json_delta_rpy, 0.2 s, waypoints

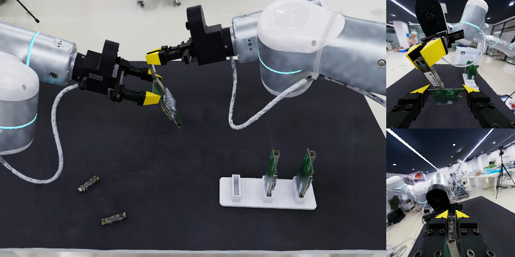R 717 94 272, 5 98 -21, 95 -11 -28, 13. L 687 96 205, -1 -92 -38, -100 1 1, 63. Camera 110 12 696, 67 0 -74, -4 -100 -3

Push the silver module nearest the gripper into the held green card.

{"right": {"position": {"x": 2.1, "y": -1.8, "z": 1.5}, "rotation": {"roll": -1.0, "pitch": -2.4, "yaw": 0.5}, "grip": 0.00}, "left": {"position": {"x": 0.1, "y": 0.1, "z": 0.1}, "rotation": {"roll": 0.0, "pitch": 0.0, "yaw": 0.1}, "grip": 0.55}}
